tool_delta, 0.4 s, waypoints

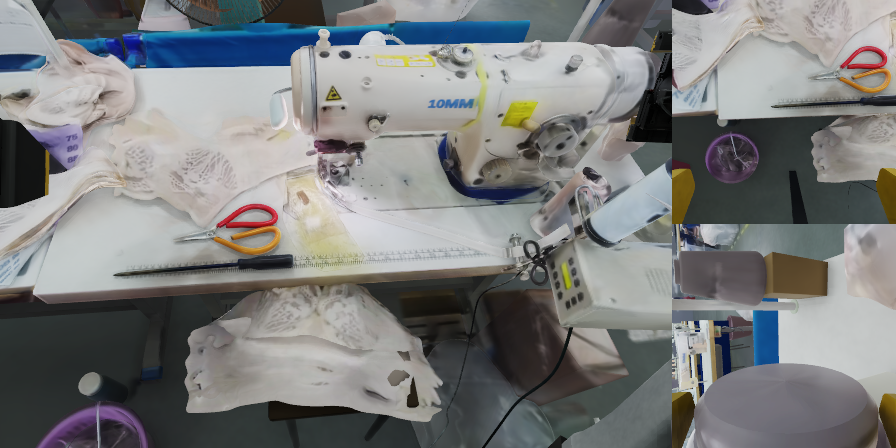R 494 350 502, 26 51 82, 4 85 -53, 94. L -285 246 200, -2 87 49, 100 -1 6, 94. Camera 554, 4 83 56, 100 -4 0

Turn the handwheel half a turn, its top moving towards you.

R505483480462497489501 L500500500500500500501
